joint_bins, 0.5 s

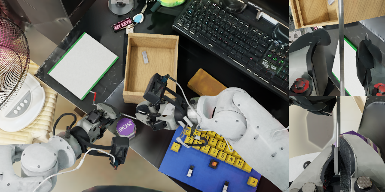R joints -36 -56 18 -83 -13 -34 36, 374 52 165, -8 89 -46, 89 -15 -43, 4. L joints 41 -28 4 -121 107 7 -33, 367 124 154, 70 -46 -54, -58 8 -81, 21. Camera 186 4 1079, 25 4 -97, 17 -98 0

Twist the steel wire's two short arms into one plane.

121 139 128 98 77 146 103 0 115 168 115 127 58 98 206 52
